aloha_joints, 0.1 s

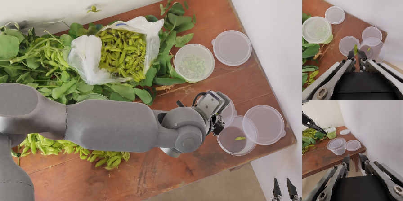R joints -132 70 45 122 26 8 1, 232 -338 116, 87 0 -49, 0 -100 0, 30. L joints -11 -80 75 -97 -111 24 -50, 417 -180 120, 35 -39 -85, -69 -72 5, 11. Camera 103 6 1284, 29 -1 -96, -2 -100 0
[-0.199, -1.395, 1.311, -1.701, -1.935, 0.418, -0.870, 0.12, -2.312, 1.217, 0.781, 2.132, 0.446, 0.146, 0.010, 0.35]

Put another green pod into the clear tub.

[-0.200, -1.440, 1.332, -1.672, -1.874, 0.437, -0.807, 0.08, -2.312, 1.217, 0.781, 2.132, 0.446, 0.146, 0.010, 0.34]
